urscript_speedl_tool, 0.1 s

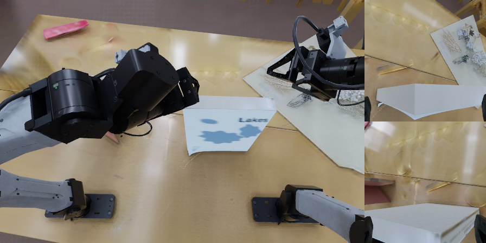R 235 400 320, -51 70 50, 82 58 3, 95. L -17 396 277, 43 63 65, 82 -57 0, 98. Camera 732, 0 89 46, 100 0 0

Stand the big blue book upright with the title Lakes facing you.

halt
